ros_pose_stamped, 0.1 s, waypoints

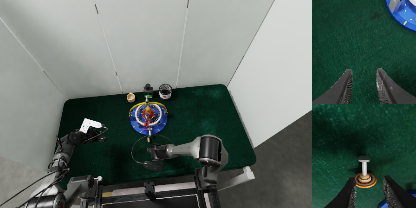R 139 -97 74, 26 -19 -95, 31 94 -10, 33. L 249 256 184, 54 -21 -82, -37 -93 -1, 29. Camera -141 -42 1051, 53 -3 -85, -8 -100 -1
right_pose: {position: {x: 0.1391, y: -0.0972, z: 0.0737}, orientation: {x: 0.150, y: 0.975, z: -0.073, w: 0.146}}
right_gripper: {position: 0.0333}
left_pose: {position: {x: 0.2488, y: 0.2563, z: 0.1844}, orientation: {x: 0.936, y: -0.183, z: 0.296, w: 0.052}}
left_gripper: {position: 0.0290}

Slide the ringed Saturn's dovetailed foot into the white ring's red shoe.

right_pose: {position: {x: 0.1390, y: -0.0996, z: 0.0723}, orientation: {x: 0.147, y: 0.975, z: -0.082, w: 0.147}}
right_gripper: {position: 0.0351}
left_pose: {position: {x: 0.2487, y: 0.2568, z: 0.1849}, orientation: {x: 0.936, y: -0.183, z: 0.296, w: 0.052}}
left_gripper: {position: 0.0296}
